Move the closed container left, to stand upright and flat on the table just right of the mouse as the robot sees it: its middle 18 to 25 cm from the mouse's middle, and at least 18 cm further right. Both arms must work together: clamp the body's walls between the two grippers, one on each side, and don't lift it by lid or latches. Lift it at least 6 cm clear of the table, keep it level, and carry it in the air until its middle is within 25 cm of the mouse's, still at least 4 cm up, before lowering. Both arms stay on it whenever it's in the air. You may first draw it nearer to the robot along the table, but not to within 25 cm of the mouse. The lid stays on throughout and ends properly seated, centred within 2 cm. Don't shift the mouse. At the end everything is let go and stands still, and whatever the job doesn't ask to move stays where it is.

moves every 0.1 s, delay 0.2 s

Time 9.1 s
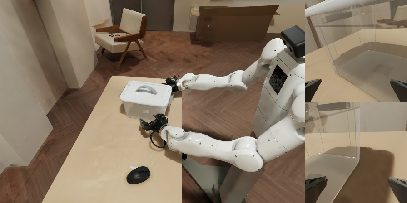C540 R504696504405528483486511598082e632654479 L494694443446523581584518551084e597658356

R503502469498496500500 L508495493
R502502475498497500500 L507495498
R501501477499497500500 L507495500502502501500
R501502477499497500500 L507495500502502501500
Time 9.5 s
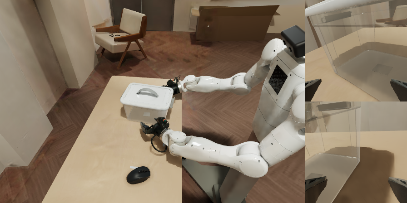C540 R506696497406528482485511598082e636657477 L495694437446523581584517551084e599659351

R501502476498497500500 L507495500e501500492
R502502477498497500500 L506495500e500500492
R502502478499497500500 L507495501501503500500
R502501478499497500500 L507495501501503500500
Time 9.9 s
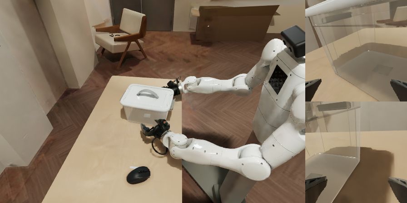C540 R506696494406528483485511598082e637658475 L495694434446523581584517551084e600660348

R501502480498497500500 L506495503
R500502483498497500500 L505495506
R500502485498497500500 L506495507
R500502485498497500500 L506495508
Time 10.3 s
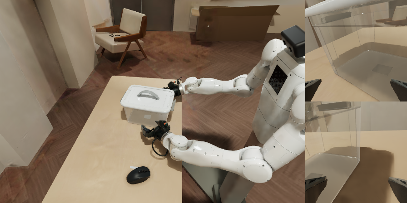C540 R507696492406528483485510598082e639658474 L496694432447523582585518550084e600660346

R500502485499497500500 L505495508
R500502485499497500500 L505495508
R500502485498497500500 L505495508
R500502485498497500500 L505495508
R500502485498497500500 L505495508
R502502495498497500500 L503495499
R505502505499497500500 L501495490
R498504516502497502500 L486500486501494501500
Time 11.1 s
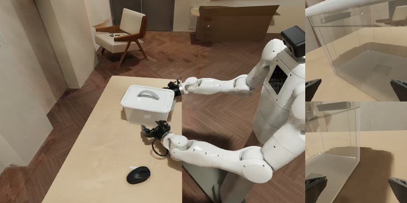C540 R507696492406528482484511598082e638658475 L496694431447523582585517550084e601660346

R490506524504498504500 L472508482500486500500
R491506516503499502500 L482508490500490499500
R489506503503499502500 L484505501500490500500
R486505496504498503500 L481507507500488500500
